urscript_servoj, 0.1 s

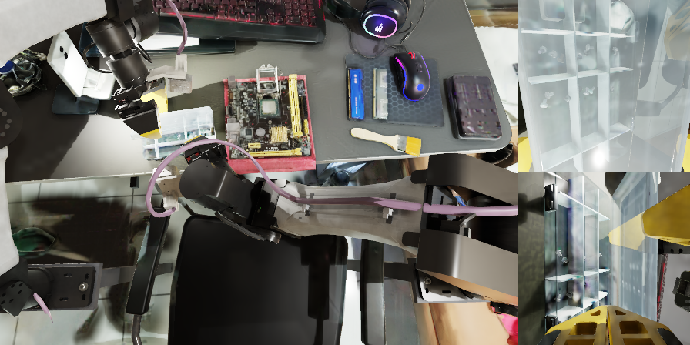R joints 73 132 78 25 34 -63, 258 119 59, 75 53 -40, 42 9 90, 0. L joints -22 140 116 -94 27 61, 312 193 54, -55 -26 -79, -79 -14 60, 94. Camera 53 -1 559, 28 -1 -96, -2 -100 1
servoj([1.2695, 2.2966, 1.3583, 0.4327, 0.5860, -1.1048]) # right
rq_move(255) # right
servoj([-0.3917, 2.4398, 2.0253, -1.6362, 0.4714, 1.0685]) # left
rq_move(0) # left

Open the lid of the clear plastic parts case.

servoj([-0.3778, 2.4180, 2.0612, -1.6562, 0.5277, 1.0747]) # left
